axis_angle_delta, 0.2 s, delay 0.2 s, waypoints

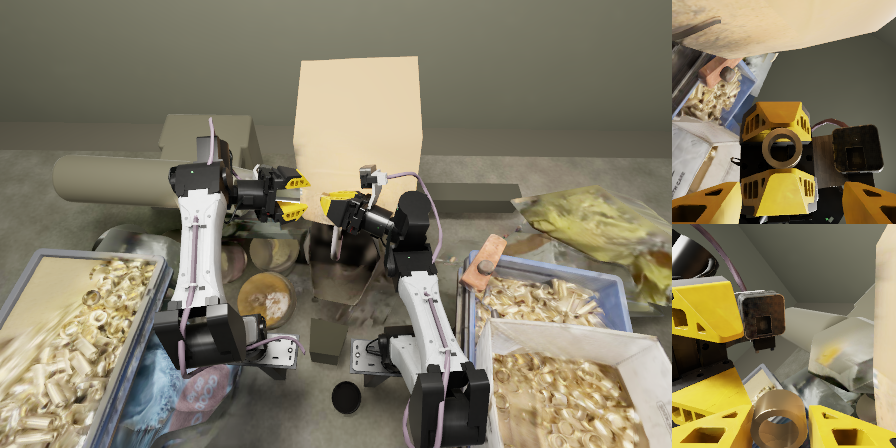R 255 8 851, 40 92 -2, 73 -33 -59, 23. L 250 62 868, 29 -90 -33, 56 -12 82, 44. Camera -144 -15 1463, 49 1 -87, 6 -100 3

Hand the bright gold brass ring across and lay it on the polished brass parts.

right position: 0.0 0.0 0.1; rotation: -0.08 -0.11 -0.99 0.9; gripper: 1.1
left position: 0.1 -2.2 -1.2; rotation: -0.14 0.98 0.12 2.2; gripper: 4.3
